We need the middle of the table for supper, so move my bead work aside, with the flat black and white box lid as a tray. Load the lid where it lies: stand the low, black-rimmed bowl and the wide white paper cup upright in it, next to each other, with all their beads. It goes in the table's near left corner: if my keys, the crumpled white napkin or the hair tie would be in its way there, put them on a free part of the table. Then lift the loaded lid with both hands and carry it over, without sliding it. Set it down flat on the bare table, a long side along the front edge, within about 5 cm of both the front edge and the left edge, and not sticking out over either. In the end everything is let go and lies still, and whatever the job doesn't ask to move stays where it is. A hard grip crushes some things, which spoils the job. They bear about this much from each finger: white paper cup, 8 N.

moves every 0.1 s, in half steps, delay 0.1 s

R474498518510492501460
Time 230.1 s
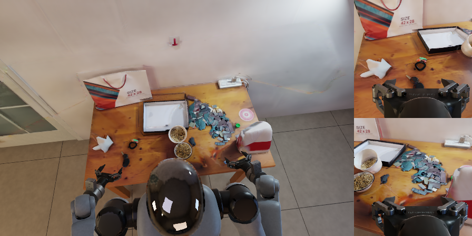C560 R574791353465556575592506539102e582747210 L409792336515562577599496484102e418739191

R450496535518484502460
R455502530514486503460e529504517
R455502532512486501460e540504524
R446502535512482501460
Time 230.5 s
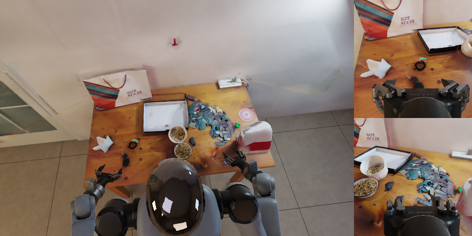C560 R566790359457547577588502548050e585749214 L409792336515562577599496484102e418739191

R436498542514478501469
R459500528508486501485
R461500526504488500495
R455500530504484498500
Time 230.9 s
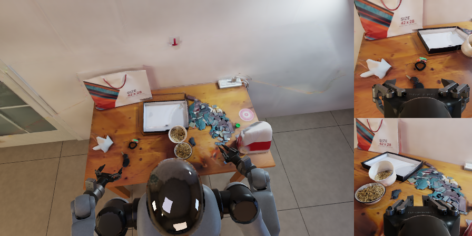C560 R557790366448542575582499557019e591753221 L409792336515562577599496484102e418739191

R446498537506482499500
R448500537506482499500
R446500537502482496500
R448498537499482494500
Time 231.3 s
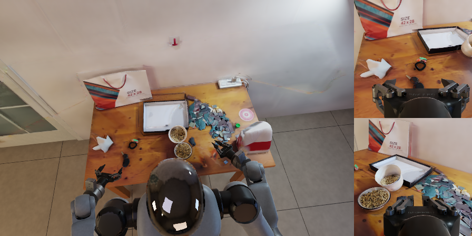C560 R548790373441540570575496566019e596757230 L409792336515562577599496484102e418739191

R446496537499482494500
R448496537501482492500
R444498539497482490500e545508597
R440498543493482487500e549504615
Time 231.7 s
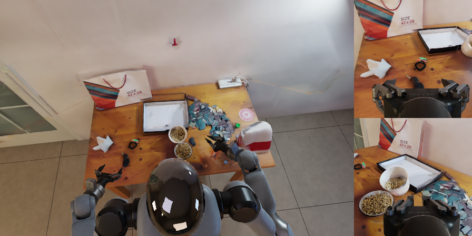C560 R537789380435544562566494574019e603761246 L409792336515562577599496484102e418739191

R438496544493480485500
R457496530497486490500
R459496532495486487500
R448504535490484481500
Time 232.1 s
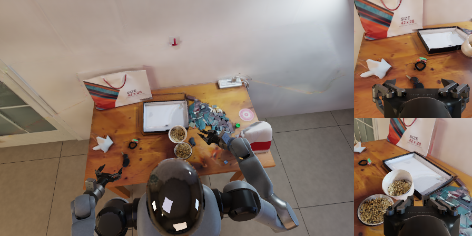C560 R527789387433553552557492582019e611760269 L409792336515562577599496484102e418739191

R448496541492484481500e598374674
R462508537490484473500
R465514535490486473500
R471510535492488473500e511356656
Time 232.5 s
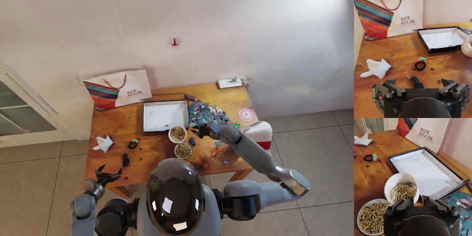C560 R514788394435564540546492588019e623739301 L409792336515562577599496484102e418739191

R487508529496492480500e500398604
R494512526498494484500e491424577
R492516519497496488500
R487516515497496490500
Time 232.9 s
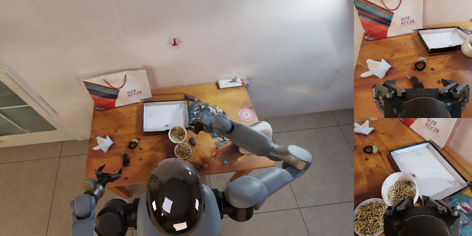C560 R511790398440572535542490590019e623723318 L409792336515562577599496484102e418739191

R487512513497496492500
R491510511497498494500
R493508509499498494500
R493508507
